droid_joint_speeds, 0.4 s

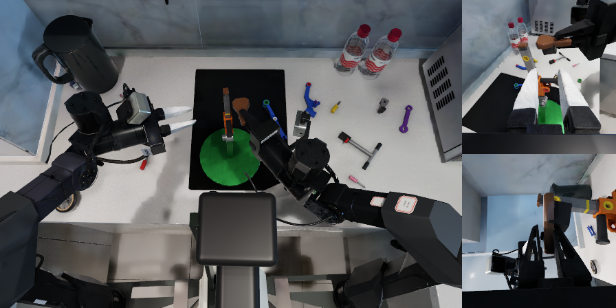R joints 51 85 -49 -43 -17 77, 351 -48 341, 82 57 -10, -7 -7 -99, 10. L joints -25 85 -68 -15 -45 19, 355 66 362, 30 -94 -15, -95 -30 -3, 17. Camera 74 -20 929, 32 0 -95, -4 -100 -1

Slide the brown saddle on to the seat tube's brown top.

[0.06, 0.18, -0.17, -0.20, -0.02, -0.02, 1.00, 0.00, 0.00, 0.02, -0.03, -0.01, 0.00, 0.83]
